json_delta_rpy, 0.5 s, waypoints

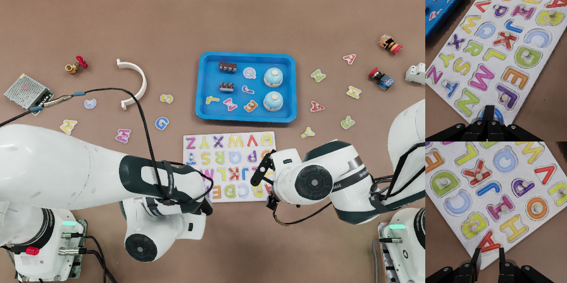R 119 -132 52, 21 7 -98, 85 -50 15, 27. L 102 108 46, 49 -23 -84, -78 -55 -31, 1. Camera -110 23 1043, 35 3 -93, 1 -100 -3

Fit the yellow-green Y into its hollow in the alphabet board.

{"right": {"position": {"x": 84.9, "y": -37.7, "z": 43.2}, "rotation": {"roll": -4.3, "pitch": 12.4, "yaw": 14.2}, "grip": 0.40}, "left": {"position": {"x": -16.6, "y": 26.7, "z": -9.5}, "rotation": {"roll": -6.3, "pitch": -10.0, "yaw": -1.9}, "grip": 0.00}}
